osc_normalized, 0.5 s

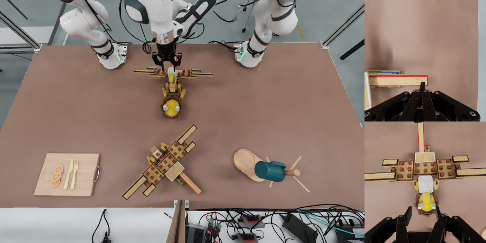R 308 -52 309, 7 1 -100, 7 100 1, 57. L -6 -43 106, 0 0 -100, -100 6 0, 0. Camera 827 28 939, -34 -2 -94, 0 100 -2

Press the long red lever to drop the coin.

[0.051, -0.324, 0.210, 0.000, 0.000, 0.000, -0.27, -0.003, 0.002, -0.084, 0.000, 0.000, 0.000, 1.00]
